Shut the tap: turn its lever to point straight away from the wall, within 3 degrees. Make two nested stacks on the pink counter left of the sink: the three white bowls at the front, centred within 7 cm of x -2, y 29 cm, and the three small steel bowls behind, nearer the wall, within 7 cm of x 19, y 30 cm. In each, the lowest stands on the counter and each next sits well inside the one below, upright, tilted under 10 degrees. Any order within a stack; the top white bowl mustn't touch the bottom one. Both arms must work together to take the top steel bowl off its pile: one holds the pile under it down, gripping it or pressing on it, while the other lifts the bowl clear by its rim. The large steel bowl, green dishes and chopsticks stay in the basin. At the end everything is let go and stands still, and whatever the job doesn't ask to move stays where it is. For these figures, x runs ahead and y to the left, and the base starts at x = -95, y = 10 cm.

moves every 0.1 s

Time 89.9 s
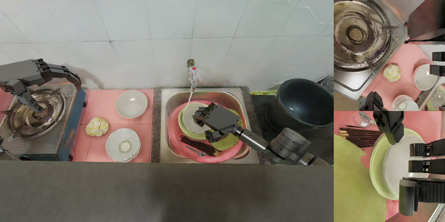C561 R540671320481598502531508405023e630623234 L395620330511593466542527587123e378619267 E500560

hold
R500504500
R500508500
R500513500
R500516500
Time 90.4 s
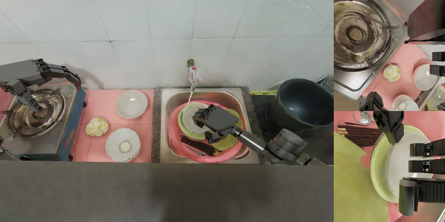C561 R541675320480598501531507405023e627624234 L395620330511593466542527587123e378619267 E500560

R499515500
R499514500
R499513500
R500512500
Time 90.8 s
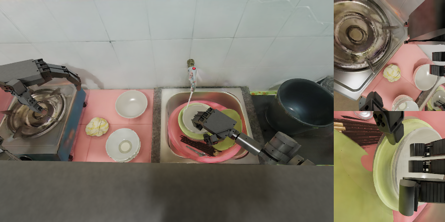C561 R540681320480598501531507405023e623625233 L395620330511593466542527587123e378619267 E500560

R500509500
R499506500
R499505499500500500492
R500505499500500500493
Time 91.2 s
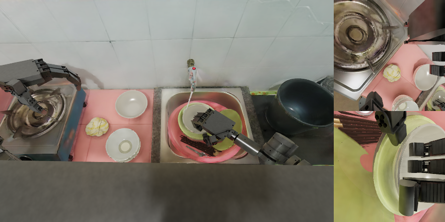C561 R540683320480598501531507405015e620626233 L395620330511593466542527587123e378619267 E500560

R500505499500500500495
R500505499500500500494
R500505499500500500494
R500505500
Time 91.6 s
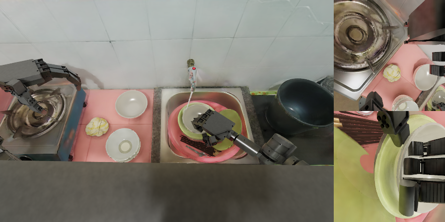C561 R540684320479598501531508405002e619626233 L395620330511593466542527587123e378619267 E500560

R500504500
hold
hold
hold
